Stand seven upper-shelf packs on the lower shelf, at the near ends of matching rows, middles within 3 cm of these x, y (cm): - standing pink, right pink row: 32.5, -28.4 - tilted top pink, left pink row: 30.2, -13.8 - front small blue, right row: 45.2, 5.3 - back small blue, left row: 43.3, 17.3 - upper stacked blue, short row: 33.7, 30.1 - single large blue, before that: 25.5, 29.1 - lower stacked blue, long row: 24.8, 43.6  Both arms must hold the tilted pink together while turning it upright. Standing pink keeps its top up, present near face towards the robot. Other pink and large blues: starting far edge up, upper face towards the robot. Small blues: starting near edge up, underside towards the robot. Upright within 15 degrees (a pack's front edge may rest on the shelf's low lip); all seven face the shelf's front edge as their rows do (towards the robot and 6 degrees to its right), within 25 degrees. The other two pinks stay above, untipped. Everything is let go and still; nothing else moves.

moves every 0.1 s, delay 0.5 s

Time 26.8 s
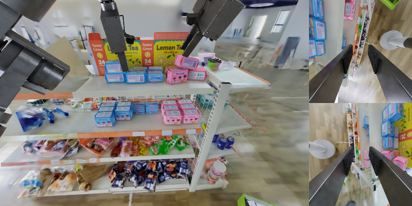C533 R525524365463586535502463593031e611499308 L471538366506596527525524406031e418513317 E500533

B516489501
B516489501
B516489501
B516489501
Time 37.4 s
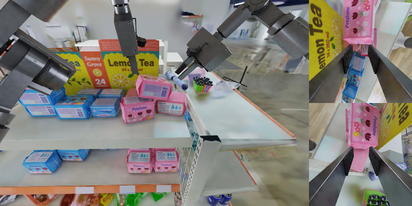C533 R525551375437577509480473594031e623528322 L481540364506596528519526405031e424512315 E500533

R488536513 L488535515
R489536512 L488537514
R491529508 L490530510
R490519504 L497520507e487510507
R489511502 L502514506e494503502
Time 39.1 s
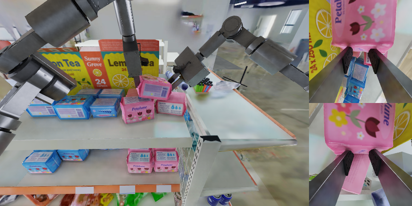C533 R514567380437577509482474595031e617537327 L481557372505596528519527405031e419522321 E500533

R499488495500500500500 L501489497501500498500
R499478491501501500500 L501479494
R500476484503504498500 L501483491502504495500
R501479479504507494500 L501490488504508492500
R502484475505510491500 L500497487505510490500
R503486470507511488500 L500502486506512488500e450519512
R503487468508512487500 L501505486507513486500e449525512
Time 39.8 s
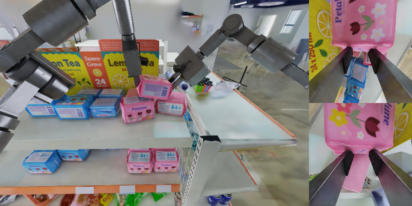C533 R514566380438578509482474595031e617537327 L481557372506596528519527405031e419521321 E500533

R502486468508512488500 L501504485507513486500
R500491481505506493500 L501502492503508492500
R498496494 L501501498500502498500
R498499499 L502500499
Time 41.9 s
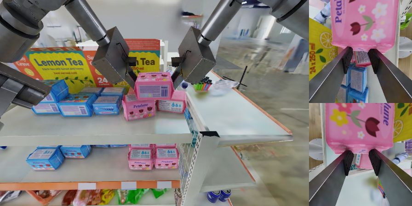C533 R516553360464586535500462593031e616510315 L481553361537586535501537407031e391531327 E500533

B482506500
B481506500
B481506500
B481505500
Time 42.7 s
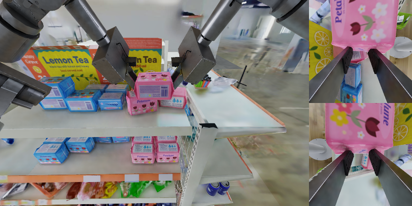C533 R516553360464586535500462593031e616510315 L481553361537586535501537407031e391531327 E500533

B482506500
B481505500
B481505500
B481505500
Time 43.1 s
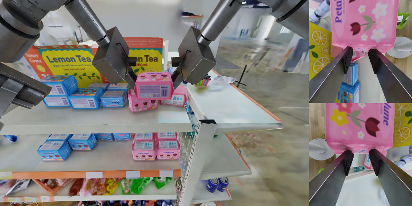C533 R516553360464586535500462593031e616510315 L481553361537586535501537407031e391531327 E500533

B481505500
B482506500
B482506500
B482506500
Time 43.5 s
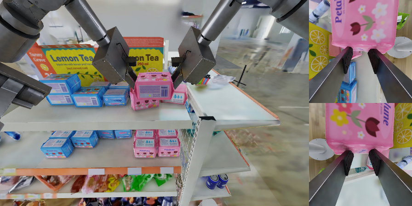C533 R516553360464586535500462593031e616510315 L481553361537586535501537407031e391531327 E500533

B482505500
B481505500
B481505500
B481505500
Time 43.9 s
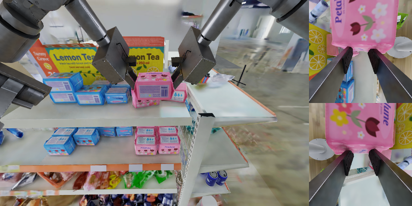C533 R516553360464586535500462593031e616510315 L481553361537586535501537407031e391531327 E500533

B481506500
B482506500
B482506500
B482505500
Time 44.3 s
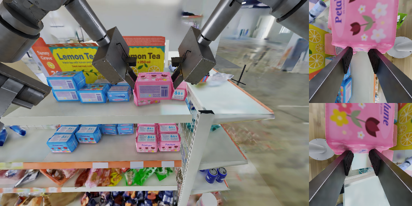C533 R516553360464586535500462593031e616510315 L481553361537586535501537407031e391531327 E500533

B482505500
B482505500
B481505500
B481506500
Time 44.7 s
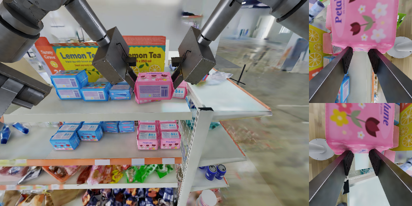C533 R516553360464586535500462593031e616510315 L481553361537586535501537407031e391531327 E500533

B481506500
B481506500
B482505500
B482505500
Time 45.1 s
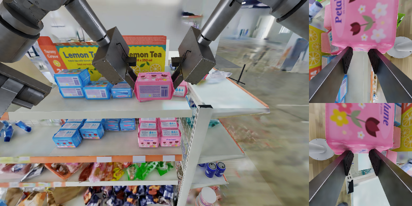C533 R516553360464586535500462593031e616510315 L481553361537586535501537407031e391531327 E500533

B482505500
B482505500
B481506500
B481506500
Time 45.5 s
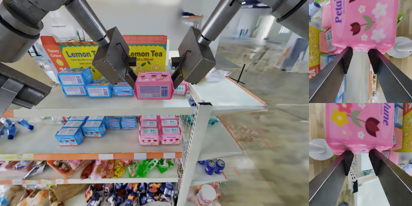C533 R516553360464586535500462593031e616510315 L481553361537586535501537407031e391531327 E500533

B481506500
B481506500
B482505500
B482505500
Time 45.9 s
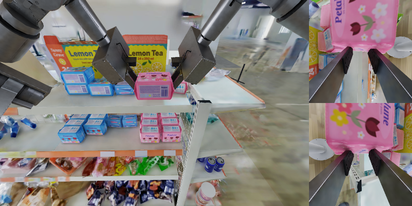C533 R516553360464586535500462593031e616510315 L481553361537586535501537407031e391531327 E500533

B487504500
B491503500
hold
hold
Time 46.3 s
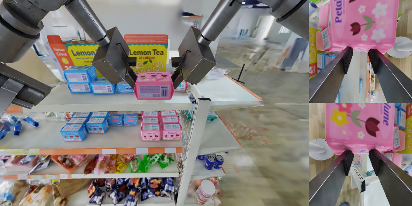C533 R516553360464586535500462593031e616510315 L481553361537586535501537407031e391531327 E500533

hold
hold
hold
R494526503496500500500 L498526503496500499500
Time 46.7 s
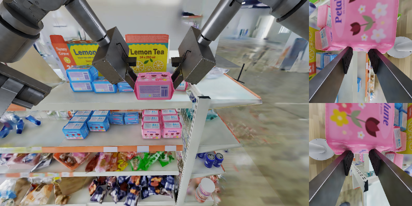C533 R516553360464586535500462593031e616511315 L481553361537586535501537407031e391532327 E500533

R490552506492500500500 L494552506492500499500
R489563506492499501500 L493563507492500499500
R490563506494499501500 L494563507494500499500
R493564506498500500500 L496563506498500499500
R495564505501500500500e505524509 L498563505502500499500
R497561503505500500500e507520506 L501563505504500499500
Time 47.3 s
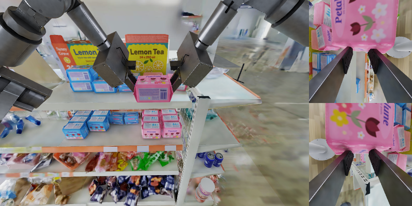C533 R515560361464588532500466594031e615514317 L480560362537587532501534406031e389536328 E500533

R498563503507500500500 L502564504506500499500
R498563503508499500500 L502563504508500499500
R498562503508499501500 L502563504508500500500
R499560504512499501500 L502561504511500500500
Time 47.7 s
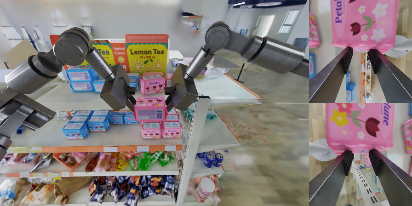C533 R512587364464589527500471596031e615528324 L477587365537589528501529404031e383557331 E500533

R498558504515499500500e491520506 L502558503514500499500e492560482
R497555503519498500500e483523507 L502555503519500499500e492566475
R498551504523498500500 L502553504522500499500
R497545504524498499500 L502546505524500499500
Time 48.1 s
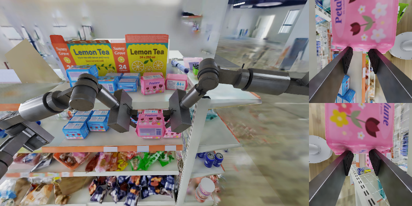C533 R512614367465586537501461592031e617538327 L477614367537585537501539408031e378578328 E500533

R496540506525498499500 L502540507525500500500
R497531510526498500500 L502530510525500500500
R497523513526498501500 L502522513525499500500e499545462
R497517515525498501500 L502516515525499501500e503538466
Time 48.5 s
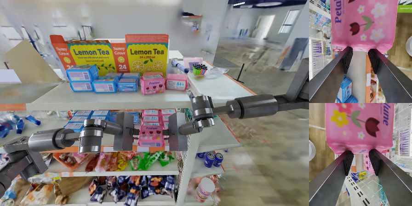C533 R512638369464574557502440580031e613550330 L477638370537574557501561421031e374602320 E500533

R497514517525498500500 L502513516525499501500
R497513518525498501500 L502512517525499501500
R497512517525498501500 L503511516526500501500
R498513518526498500500 L503510516526500501500
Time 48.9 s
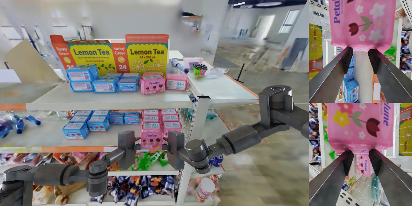C533 R512652375464548580501414551031e606574331 L477652376535548580502586449031e372623306 E500533

R498513518525498500500 L502512517524499502500
R496513514521498501500 L504512515522499502500
R496513512518498500500 L504511513519500502500
R497513509512499500500 L504512509512500501500
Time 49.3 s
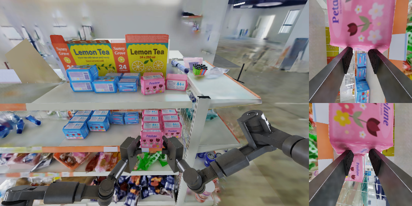C533 R512657383462514591501401516031e600596326 L476657384533515593502599484031e375635295 E500533

R496513504506499500500 L504512506506500501500
R497513504 L503513504
R498514503 L502513504
R498508501e499508493 L502507502
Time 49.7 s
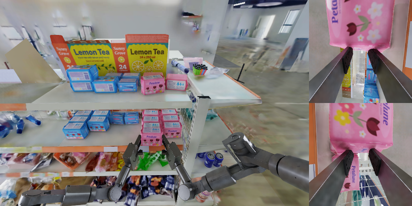C533 R512662392460483590502402482031e592614317 L476662391531483594500598518031e386640293 E500533

R497502499e503504497 L502502499
hold
hold
hold
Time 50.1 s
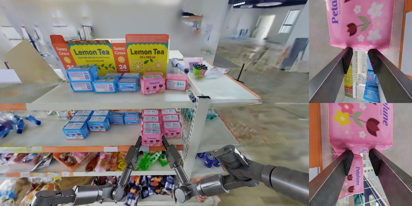C533 R512668395460475588502404473031e586623311 L476668395531476592499597526031e395641293 E500533

L502500500
hold
L502500499
R506499500 L495500498
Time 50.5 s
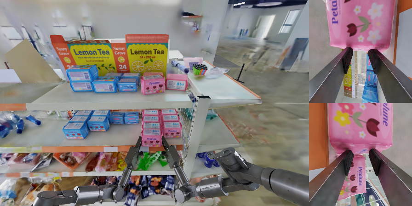C533 R512669395460475588502404473031e586625309 L476669395530476592499597526031e396641293 E500533

R513499500 L487500498
R517500501 L484500499
R518500502 L482500500
R511499482 L489499481
R503497462499500500500 L497498462
R502494465495500500500 L498496464495500500500
R502492469491500500500 L498494469490501499500
R504488481485501499500 L496490480484501499500
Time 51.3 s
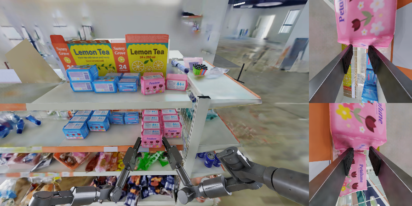C533 R515670394458476588502403475031e589625310 L473670393532476592499597525031e392642292 E500533

R503486488479501499500 L497488488480501499500
R502483493477501499500 L497486493477501499500e470485505
R502482495476501499500e523456520 L497485494475501499500e475482511
R502482495476502499500e521453518 L498484495475502499500
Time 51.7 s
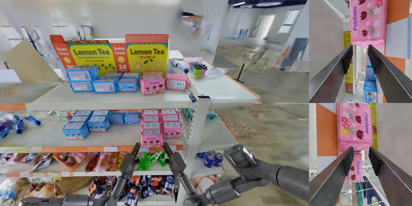C533 R516668380457480588502402480031e597622313 L473668380533480592500598521031e382643288 E500533

R503482495476502500500 L498484495475502499500
R502481494475501500500 L498484495475501499500
R502481495475501499500 L499483495475501499500
R501475495476501499500 L500477494475501499500
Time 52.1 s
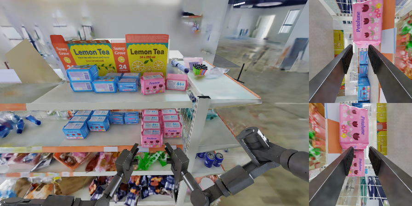C533 R517663374459509591500401510031e607606321 L472663374534509594500600490031e369639288 E500533

R502470495476501499500 L500471494476501499500
R501462495476501500500 L500462495476501499500e506454536
R500455495476501500500 L500457495475501500500e510450535
R500449496477501501500e509426488 L502451493477501500500
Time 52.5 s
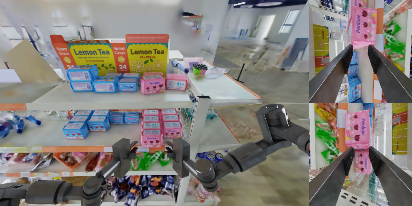C533 R518657371461543582500411546031e614585328 L471657372536542583500589454031e364628298 E500533

R500446496479501501500e509438486 L501447493479500500500
R500442497483501501500 L501443495483500500500
R499441495486501501500 L501441495486500500500
R500442495489500500500 L501440495490500500500
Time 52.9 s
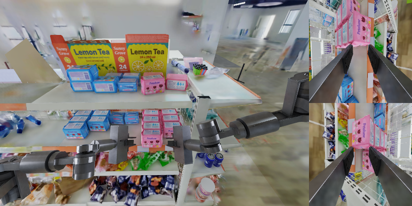C533 R518644368463570561498434575031e619557329 L470644369537569561500566425031e365610312 E500533

R500439496492500500500 L501438495493501499500e514456511
R500438496492501500500 L501437495493501499500e515456509
R500438496493500500500 L502438496492500500500
R508443495495500500506 L504446499494499498506
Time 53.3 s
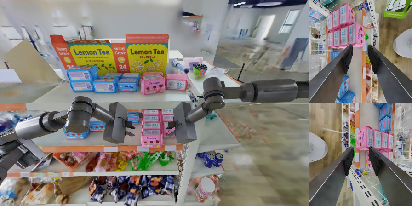C533 R518622366462584538498458591031e622534324 L470622367537584539501542409031e371587324 E500533

R516445496496501499506 L506453502495499496506
R528450498499501498515 L509466508496499494515
R538455498501501497513 L512475512497498492513
R545457499503501497519e524475475 L513480515497497490519
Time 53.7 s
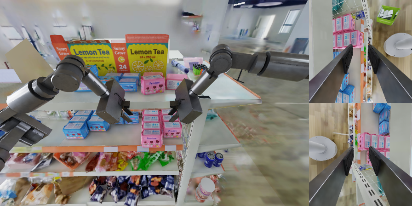C533 R518596365463589527499470595031e623523320 L470596365538588527501529404031e376568329 E500533

R546458499503501497515e525476473 L514483517498497489515
R548459499503502497519 L514485517498498489519
R548459499504502496515 L514485517498498489515
R548459499504501496519 L514484517497497489519
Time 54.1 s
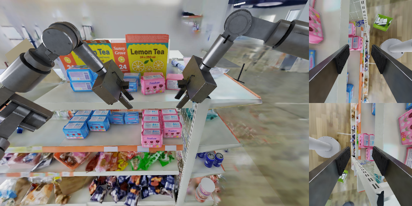C533 R527574363465591524499474597047e625514314 L473579368544587522504522403048e380556330 E500533

R548459498503501497515 L514484517497497490515
R528476499 L508491510499498494500
R507493500 L502498502
hold
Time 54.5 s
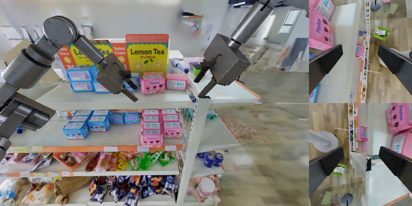C533 R546557363470591528499470595077e635505304 L479570375556580522511519402077e382556331 E500533

hold
hold
hold
L511495509499499494500e507508502
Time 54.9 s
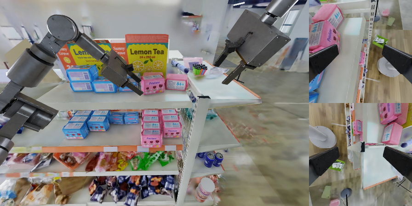C533 R562543362474591532499466594093e641501297 L483566380564573522516514402094e383558331 E500533

L530486531496496480500e519528504
L538486548494493471500e527544503
L527495542494493476500e523539501
L511502519496496490500e511519500
L503501503
hold
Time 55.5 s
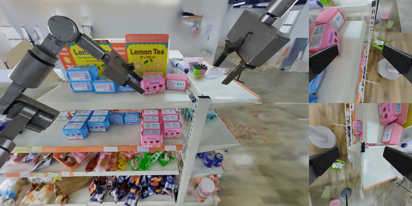C533 R562543362474591532499466594093e641501297 L487563383570568522519511403094e385561331 E500533

hold
hold
B505502500
B509503500
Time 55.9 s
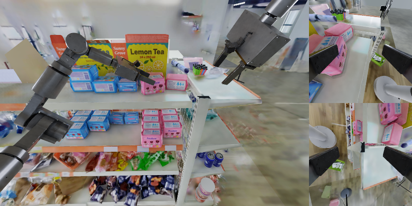C533 R562543362474591532499466594093e641501297 L495562397583550524528499404094e392573332 E500533

B514505500
B517505500
B518506500
B518506500
B518506500
B518506500
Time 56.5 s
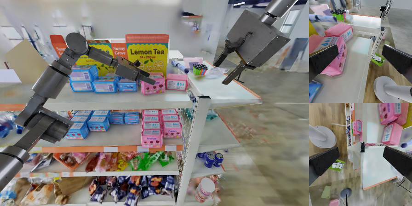C533 R562543362474591532499466594093e641501297 L495562397583550524528499404094e392573332 E500533

B519506500
B519506500
B519505500
B518505500
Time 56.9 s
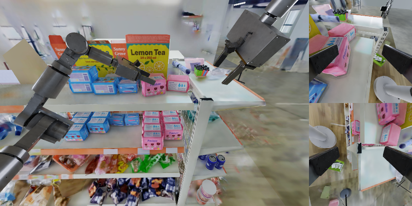C533 R562543362474591532499466594093e641501297 L495562397583550524528499404094e392573332 E500533

B518505500
B518506500
B518506500
B518506500
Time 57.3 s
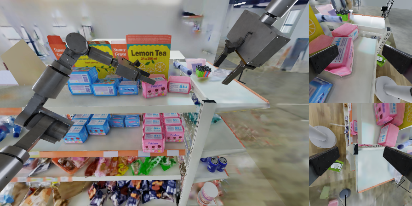C533 R562543362474591532499466594093e641501297 L495562397583550524528499404094e392573332 E500533

B518506500
B518506500
B518506500
B519506500
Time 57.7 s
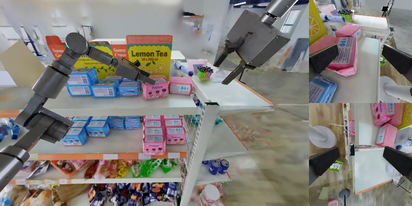C533 R562543362474591532499466594093e641501297 L495562397583550524528499404094e392573332 E500533

B519506500
B519506500
B518506500
B518505500
